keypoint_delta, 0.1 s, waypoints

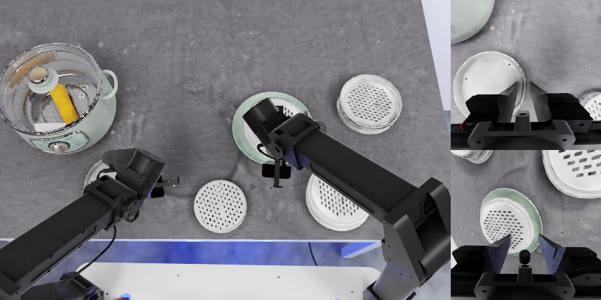R 97 822 335, 3 94 34, -7 34 -94, 58. L -205 856 267, -7 89 45, 99 2 12, 25. Camera 884, -2 93 37, 100 2 0

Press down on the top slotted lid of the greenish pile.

R500500501501499503500501494 L500499501496501497505501499
